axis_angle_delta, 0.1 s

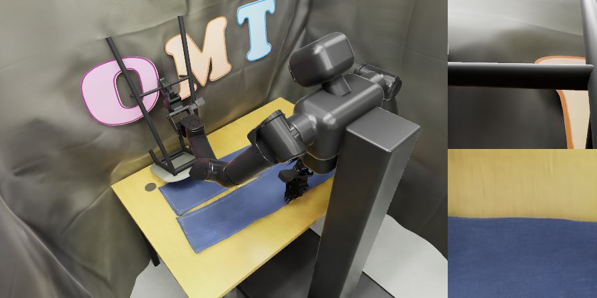R 150 -3 27, 6 39 -92, 99 -12 2, 10. L 682 253 517, 71 0 71, 71 0 -71, 14. Camera -491 762 1208, 62 -42 -66, -61 -79 -7

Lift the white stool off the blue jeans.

right position: -2.8 -0.4 0.1; rotation: 0.36 0.45 0.82 1.7; gripper: 0.0
left gripper: 0.0
